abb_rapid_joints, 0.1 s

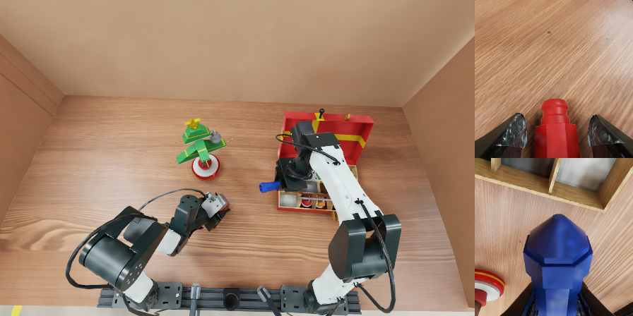R joints 10 107 89 -74 -19 85, 327 -142 134, -8 34 -94, -97 -24 0, 27. L joints -27 104 17 52 21 14, 282 44 23, 52 -65 -56, -78 -62 -1, 39. Camera 54 -19 862, 45 2 -89, 3 -100 -1
T_ROB_R: MoveAbsJ [10.5,106.8,88.7,-73.7,-18.8,85.1], vmax, fine, tool0;
T_ROB_R: g_MoveTo 26.8;
T_ROB_L: MoveAbsJ [-27.3,104.3,17.0,51.8,21.3,13.5], vmax, fine, tool0;
T_ROB_L: g_MoveTo 38.6;

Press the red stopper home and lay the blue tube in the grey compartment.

T_ROB_R: g_MoveTo 0.0;
T_ROB_L: MoveAbsJ [-29.0,104.2,15.0,53.4,16.5,9.5], vmax, fine, tool0;
T_ROB_L: g_MoveTo 0.0;
